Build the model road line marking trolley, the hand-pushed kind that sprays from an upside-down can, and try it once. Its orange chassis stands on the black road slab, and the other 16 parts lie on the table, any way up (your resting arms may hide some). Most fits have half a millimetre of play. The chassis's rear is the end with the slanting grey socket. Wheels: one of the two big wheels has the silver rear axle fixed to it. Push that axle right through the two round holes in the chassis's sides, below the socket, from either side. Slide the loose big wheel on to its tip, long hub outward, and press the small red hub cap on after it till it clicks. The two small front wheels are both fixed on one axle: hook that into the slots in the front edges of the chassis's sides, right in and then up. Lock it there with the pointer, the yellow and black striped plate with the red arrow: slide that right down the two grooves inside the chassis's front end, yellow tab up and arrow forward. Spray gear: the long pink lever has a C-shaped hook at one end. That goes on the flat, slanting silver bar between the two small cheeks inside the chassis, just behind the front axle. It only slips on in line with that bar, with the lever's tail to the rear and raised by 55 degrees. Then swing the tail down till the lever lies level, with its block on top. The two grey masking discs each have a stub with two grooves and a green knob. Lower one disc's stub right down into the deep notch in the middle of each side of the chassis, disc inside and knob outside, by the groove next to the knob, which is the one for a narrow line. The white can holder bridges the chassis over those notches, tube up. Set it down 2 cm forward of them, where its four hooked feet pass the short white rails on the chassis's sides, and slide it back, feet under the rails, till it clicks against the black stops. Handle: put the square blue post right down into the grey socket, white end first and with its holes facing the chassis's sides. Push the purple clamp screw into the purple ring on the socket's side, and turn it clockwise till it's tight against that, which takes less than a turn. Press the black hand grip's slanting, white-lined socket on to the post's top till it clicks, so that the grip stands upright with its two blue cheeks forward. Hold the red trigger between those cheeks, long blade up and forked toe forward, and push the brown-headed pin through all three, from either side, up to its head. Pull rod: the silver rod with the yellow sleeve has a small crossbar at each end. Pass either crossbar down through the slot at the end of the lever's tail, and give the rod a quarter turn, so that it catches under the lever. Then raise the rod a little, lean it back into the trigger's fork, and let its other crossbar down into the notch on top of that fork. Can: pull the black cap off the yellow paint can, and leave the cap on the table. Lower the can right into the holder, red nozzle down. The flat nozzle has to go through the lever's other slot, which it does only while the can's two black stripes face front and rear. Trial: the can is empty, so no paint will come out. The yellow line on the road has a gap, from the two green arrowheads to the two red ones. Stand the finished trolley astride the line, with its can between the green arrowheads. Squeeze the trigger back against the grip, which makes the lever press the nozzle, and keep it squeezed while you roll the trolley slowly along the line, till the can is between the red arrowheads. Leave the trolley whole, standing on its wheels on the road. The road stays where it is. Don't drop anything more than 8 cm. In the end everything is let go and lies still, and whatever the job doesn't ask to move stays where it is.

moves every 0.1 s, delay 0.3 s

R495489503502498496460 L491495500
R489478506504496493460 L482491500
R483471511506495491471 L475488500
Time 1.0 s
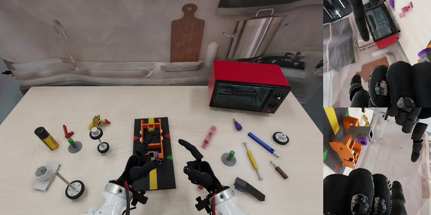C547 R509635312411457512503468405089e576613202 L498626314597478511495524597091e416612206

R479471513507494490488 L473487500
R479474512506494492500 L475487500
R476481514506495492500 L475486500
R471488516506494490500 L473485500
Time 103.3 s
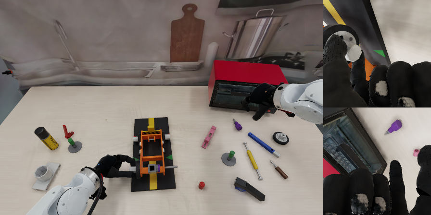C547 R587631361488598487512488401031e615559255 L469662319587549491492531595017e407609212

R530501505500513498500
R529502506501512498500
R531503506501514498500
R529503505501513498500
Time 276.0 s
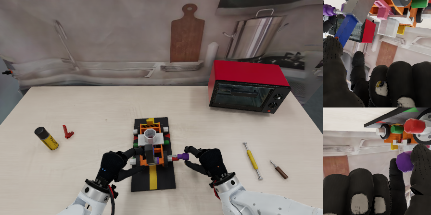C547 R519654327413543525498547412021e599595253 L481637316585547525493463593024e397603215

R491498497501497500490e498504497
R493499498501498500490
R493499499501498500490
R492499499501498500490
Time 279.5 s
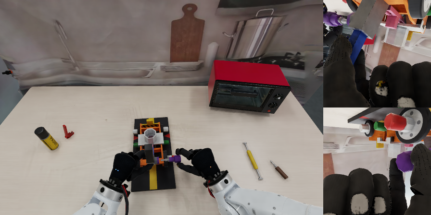C547 R512653325411543517508550414021e597596254 L489642318585546526492462592010e405609219

R491500499
R492500499
R494500499
R494500499
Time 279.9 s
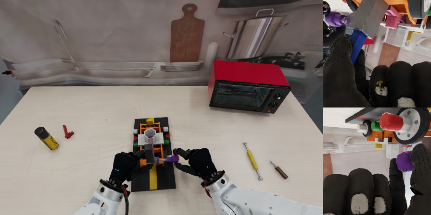C547 R509653325412544517508550414021e596597255 L489642318585546526492462592010e405609219

R493501499
R494500498
R497501499
R498501499
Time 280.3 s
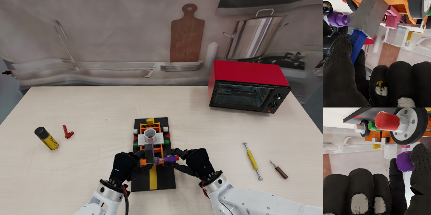C547 R507653325412543517508550414021e595598255 L489642318585546526492462592010e405609219

hold
hold
hold
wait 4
R498500500
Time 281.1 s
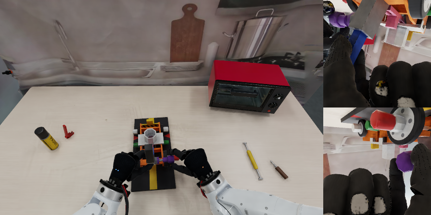C547 R506653325411543517508550414021e595598255 L489642318585546526492462592010e405609219

R496500499500499500490
R495500499
R494500499
R494500499
R494500499500499499490
R495500499
R495499498
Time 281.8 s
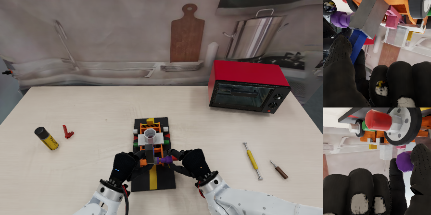C547 R504653325411544516509550414021e594599256 L489642318585546526492462592010e405609219

R495499498
R495499498
R495499498
R495499498
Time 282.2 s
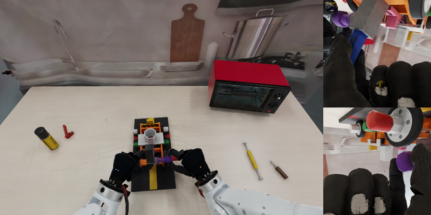C547 R504654325412545517509550414021e594598256 L489642318585546526492462592010e405609219

R495499497
R495499497
R495499497
R495499497
R495498497
R495498497
R495499497
R495499497
R495498497
R496498496500499499490
R497497495500499497490
R496497496492499498490
R496498496484499499490
R496498496481498499490
R496497496480498500490
R496496497480499500490
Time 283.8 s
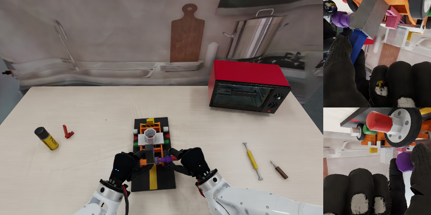C547 R504653325414549513510543410021e596596256 L489642318585546526492462592010e405609219

R496496497481499499490
R496496497490498500490
R496496498498498501490
R496496498
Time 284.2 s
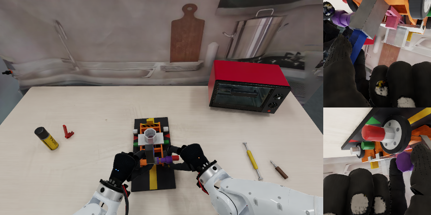C547 R504654325415553498511514402021e601591257 L489642318585546526492462592010e405609219

R496497498
R496497498
R496497498
R496497498
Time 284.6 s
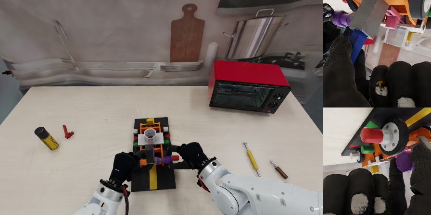C547 R504654325415553495511509401021e602588257 L489642318585546526492462592010e405609219

R496497498
R496497498
R496497498
R496497498
R496497498
R496497498
R496498498492499501490
R496498499485499500490
R496497499483499499490
R496496499483499499490
R496496499483499500490
R496496499483499500490
R496495500491499500490
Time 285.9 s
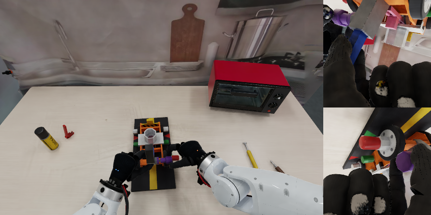C547 R503654324416552482511484402021e603586259 L489642318585546526492462592010e405609219

R496495500
R497496500
R497496500
R496496500
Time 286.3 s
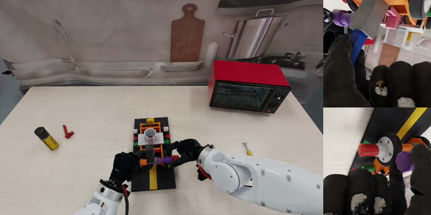C547 R503654324417549474511470405021e603584260 L489642318585546526492462592010e405609219

R497496500
R497496500
R497496500
R497496500
R497497500
R497497500
R497496500
R497496500
R498497500
R500497500
R501496500
R502497501
R502498501
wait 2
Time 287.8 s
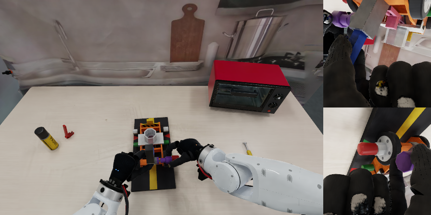C547 R503653324417549474512470405020e603584260 L489642318585546526492462592010e405609219

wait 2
R501500501500500500521
R501500501500500500521
R501501501500501500513
R502502502
hold
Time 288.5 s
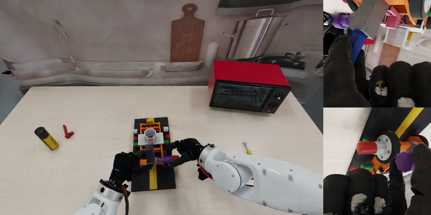C547 R503653324416548473513470405027e604583260 L489642318585546526492462592010e405609219

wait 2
R504498501
R508496502
R510494503
R509493503
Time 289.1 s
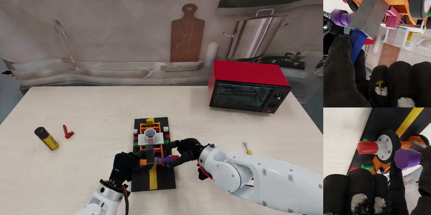C547 R504653324416548474512470405034e604583260 L489642318585546526492462592010e405609219

R510491503504500499500
R513490502507501497500
R509492497513502495500
R502493491517502494500
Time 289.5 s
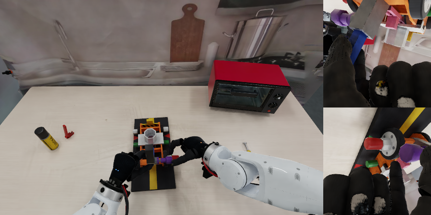C547 R508651325416549475512471405035e606581258 L489642318585546526492462592010e405609219

R498497483516501494500
R499497484516502494500
R499497485516502494500
R498497484516502494500
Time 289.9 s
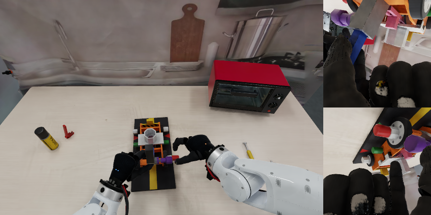C547 R511647325420559489507491401035e608580255 L489642318585546526492462592010e405609219

R498498484516502494500
R497498484516502494500
R497498485516502494500
R497498485516502494500
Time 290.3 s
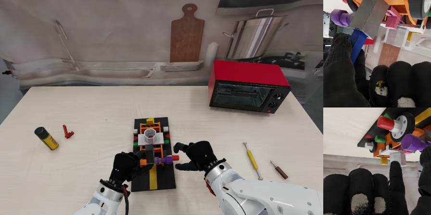C547 R511645321426566509503516401035e608582253 L489642318585546526492462592010e405609219

R498498485516502494500e494516489
R498499486516502493500e494518487
R498499488516504494500
R497498488517503494500
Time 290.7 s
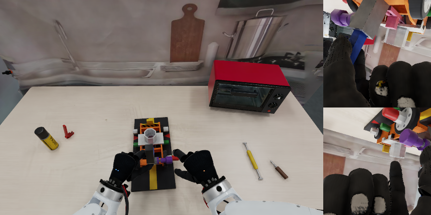C547 R510642315434568531503544410035e606588250 L489642318585546526492462592010e405609219

R496504494517502494500
R498511502515504494500
R500518515508504496500
R502521521501502499500
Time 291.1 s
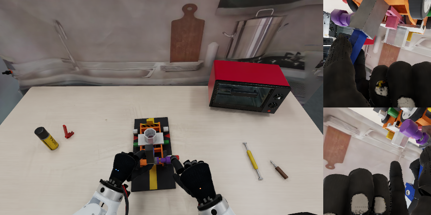C547 R509640311440563549505564423035e603594245 L489642318585546526492462592010e405609219

R501516522e485515491
R500513518e485515488
R503511513
R499508509
